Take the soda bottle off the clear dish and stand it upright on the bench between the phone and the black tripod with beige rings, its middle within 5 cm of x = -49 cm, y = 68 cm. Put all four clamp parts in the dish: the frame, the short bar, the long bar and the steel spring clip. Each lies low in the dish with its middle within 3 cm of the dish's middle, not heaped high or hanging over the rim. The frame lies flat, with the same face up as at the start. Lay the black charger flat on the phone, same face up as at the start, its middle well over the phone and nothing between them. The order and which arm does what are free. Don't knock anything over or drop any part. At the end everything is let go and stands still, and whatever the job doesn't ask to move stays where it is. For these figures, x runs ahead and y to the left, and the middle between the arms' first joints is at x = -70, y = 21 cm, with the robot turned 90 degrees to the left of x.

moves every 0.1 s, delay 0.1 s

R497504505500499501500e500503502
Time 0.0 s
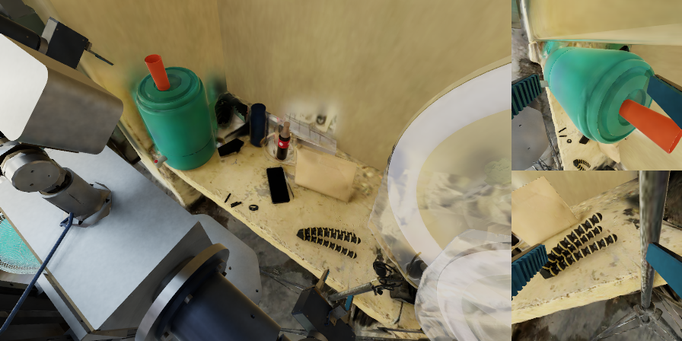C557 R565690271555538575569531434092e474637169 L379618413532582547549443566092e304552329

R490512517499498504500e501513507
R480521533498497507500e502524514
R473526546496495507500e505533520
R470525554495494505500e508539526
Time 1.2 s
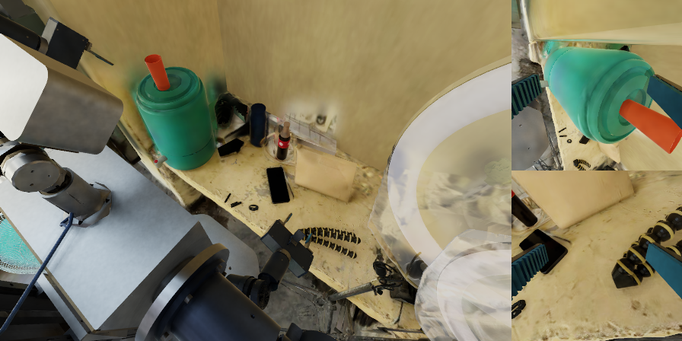C557 R542697320547549573572527436092e484670197 L379618413532582547549443566092e304552329

R502497501
R502498499
R502498499
R502499499
R502499500
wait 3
R499500502e502501501
R497502510501498501500e505505507
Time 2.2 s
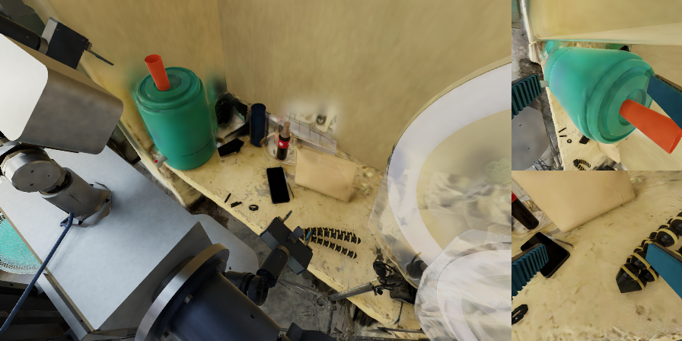C557 R542696321548549573571526435092e484671200 L379618413532582547549443566092e304552329

R493503522501496502500e509510515
R490504533501495503500e513514524
R487504542502494503500e517516531
R484502549502493503500e521517537
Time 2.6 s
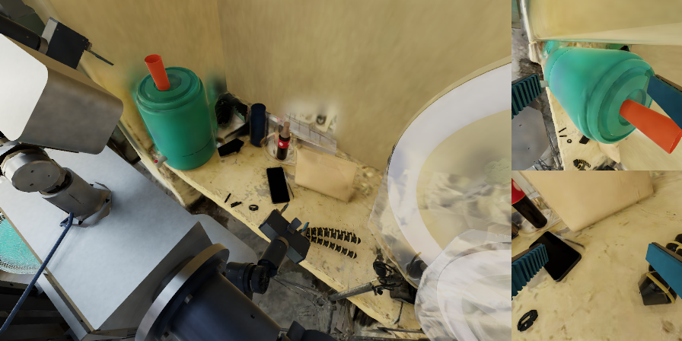C557 R539698331542549576574529440092e489675207 L379618413532582547549443566092e304552329

R483500555501491502500e525516544
R482498560500490501500e529514550
R481496562499490501500e532509555
R482492562498489500500e533504558
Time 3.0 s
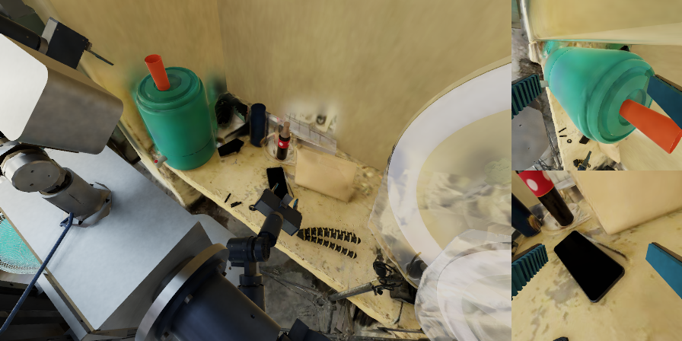C557 R531699355530550581581532450092e499681226 L379618413532582547549443566092e304552329

R484489562497488499500e534497560
R488486559496489497500e535490561
R492482555496490496500e535483560
R495479550495491495500e533477558
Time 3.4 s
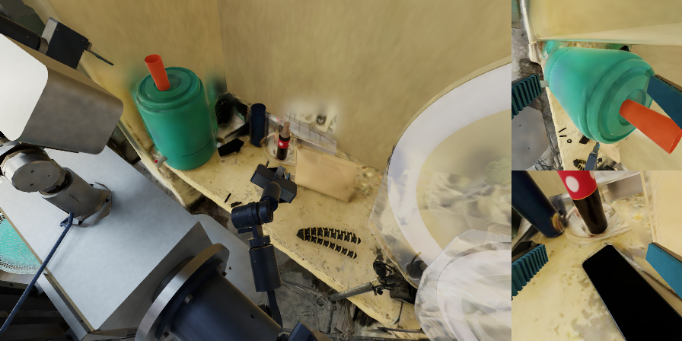C557 R525695380518555582589528463092e513679252 L379618413532582547549443566092e304552329

R500477544493492494500e531470555
R505475539493494493500e528466551
R508473533494496493500e524463545
R511471527494497493500e520462539
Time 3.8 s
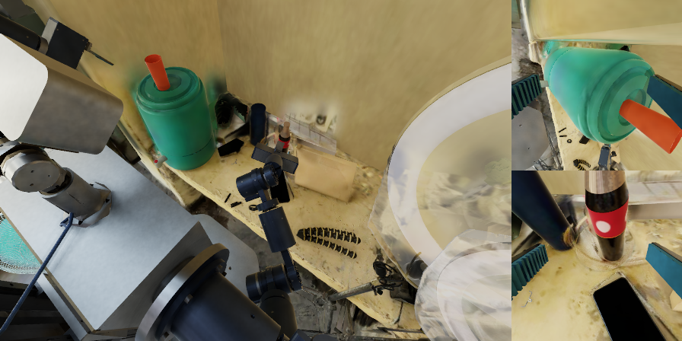C557 R525686398515561578594516470092e526667274 L379618413532582547549443566092e304552329

R512471522494497493500e517462534
R513472517495498494500e514464528
R512474513496500495500e510468522
R511478509496501496500e507472517
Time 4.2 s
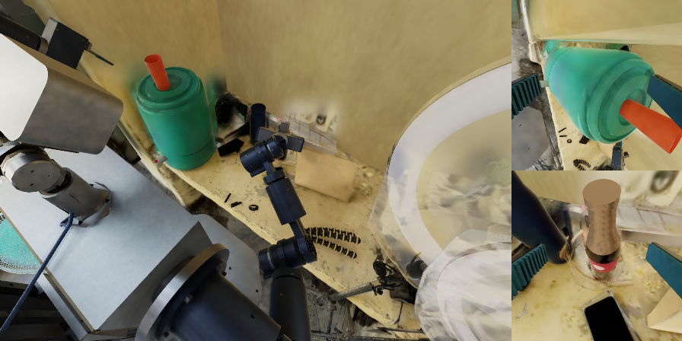C557 R530675406518566573596505472092e532652287 L379618413532582547549443566092e304552329

R508483506497500497500e504480512
R504490504e502489506
R501496502e501496502
hold
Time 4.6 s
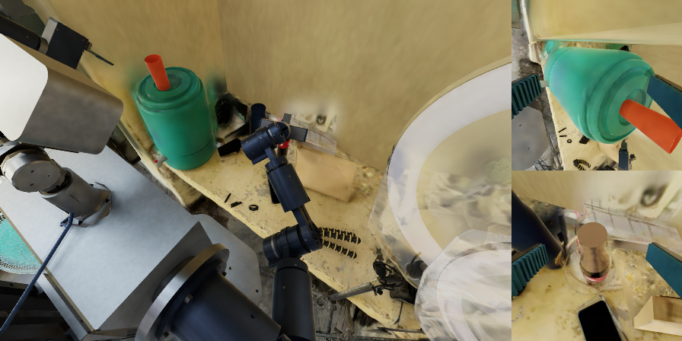C557 R533670408521568571596500472092e534644292 L379618413532582547549443566092e304552329

hold
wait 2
R498500494e501504497
R496499485e504511493
R496500483e505511492
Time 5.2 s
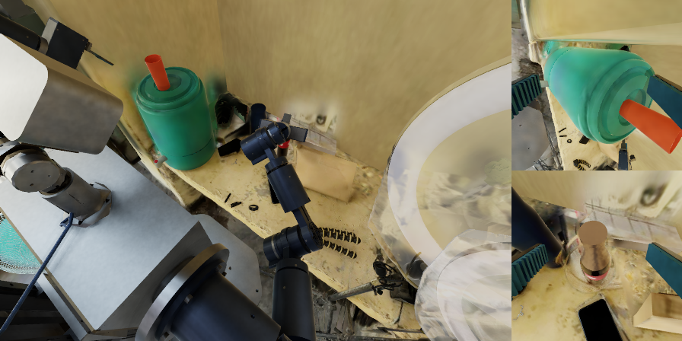C557 R532669407521568571596500472092e534645292 L379618413532582547549443566092e304552329

R499501491e503506496
R501501498
hold
hold
